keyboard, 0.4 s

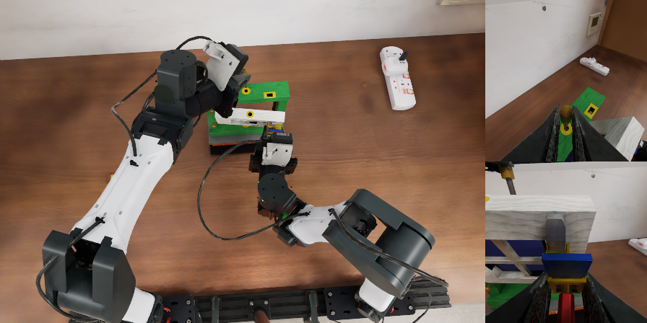R 67 734 356, 6 4 100, 100 5 -6, 31. L -3 613 425, 66 37 65, 70 0 -71, 12. Camera 909, 0 93 36, 100 1 0

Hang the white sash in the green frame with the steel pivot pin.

R> f2 w2 x31 L> x12
